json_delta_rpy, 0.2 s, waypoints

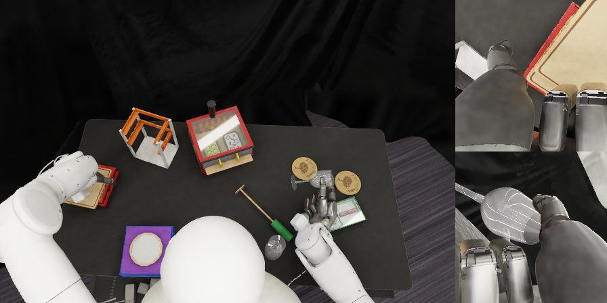R 499 -301 132, 90 19 39, -43 36 83, 51, tips -53 -68 202, -53 -132 200, -28 -76 99, -8 -78 92, 10 -84 81. L 485 442 97, -13 -25 -96, 45 85 -28, 95, tips -58 47 200, -61 161 198, -19 77 101, 2 79 94, 20 86 84. Camera 63 -15 1165, 46 2 -89, 4 -100 -1

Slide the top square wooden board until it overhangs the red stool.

{"right": {"position": {"x": 37.6, "y": 6.4, "z": 5.6}, "rotation": {"roll": -18.4, "pitch": 1.8, "yaw": -0.9}, "grip": 0.06, "index": {"index_x": -0.2, "index_y": -0.5, "index_z": 0.0}}, "left": {"position": {"x": -7.9, "y": 0.0, "z": 1.1}, "rotation": {"roll": 0.1, "pitch": 0.2, "yaw": -0.2}}}
